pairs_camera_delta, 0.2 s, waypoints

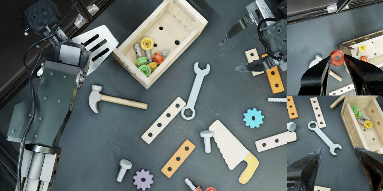R 197 -91 619, -68 36 64, -52 -85 -7, 59. L -117 -87 593, -4 -29 95, 82 -55 -14, 23. Camera 763, 0 -5 -100

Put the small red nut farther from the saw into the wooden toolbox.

R: position x=+0 y=+0 z=+0 | L: position x=+34 y=-11 z=-9 rotation rx=-0.8 ry=+2.3 rz=-1.7 grip=-23
